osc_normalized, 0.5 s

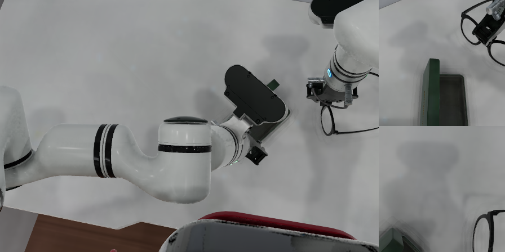R 446 -152 88, 14 -10 -99, 13 -99 12, 4. L 330 -16 108, 39 -29 -87, -60 -80 0, 20. Camera 81 49 812, 34 6 -94, 18 -98 0

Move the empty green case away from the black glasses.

[-0.002, 0.000, -0.053, -0.017, -0.003, 0.038, 1.00, -0.001, 0.000, 0.000, -0.001, 0.002, 0.002, 0.29]
